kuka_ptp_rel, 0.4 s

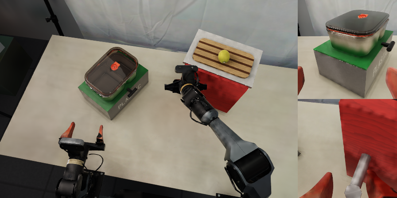R joints 45 110 -88 -31 37 48, 446 -33 182, 67 11 -74, 16 -99 0, 41. L joints 2 2 0 0 14 3, 184 306 194, 98 6 -18, 5 -100 -6, 99. Camera -19 33 970, 42 7 -90, 17 -99 0

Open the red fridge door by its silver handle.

R: PTP_REL {A1 -0.12, A2 0.15, A3 -0.46, A4 0.57, A5 0.37, A6 -0.60}
R: GRIP(28.1)
